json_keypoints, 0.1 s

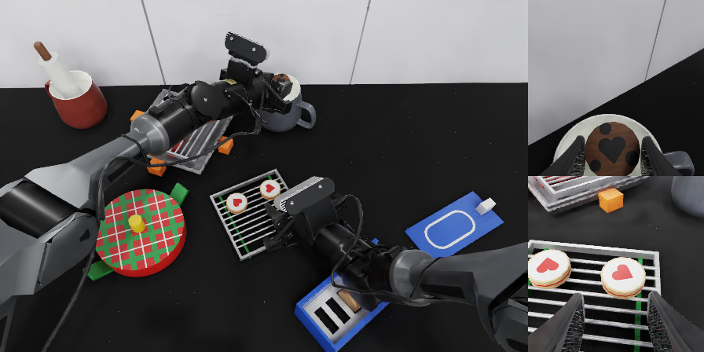R 356 -64 42, 74 50 -45, 56 -83 1, 40. L 572 -58 105, 69 -59 -42, -63 -78 6, 36. Camera 16 -37 628, 56 0 -83, 1 -100 0
{"right": {"points": [266.3, -123.5, 95.5, 338.7, -39.0, 41.6, 372.3, -88.5, 42.3]}, "left": {"points": [489.4, 12.7, 156.0, 554.8, -79.5, 106.9, 589.8, -35.9, 103.7]}}

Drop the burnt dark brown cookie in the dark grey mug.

{"right": {"points": [270.1, -125.5, 96.8, 344.6, -40.4, 46.4, 377.9, -91.4, 46.5]}, "left": {"points": [489.0, 13.4, 157.8, 555.5, -77.5, 108.6, 588.8, -36.0, 105.7]}}
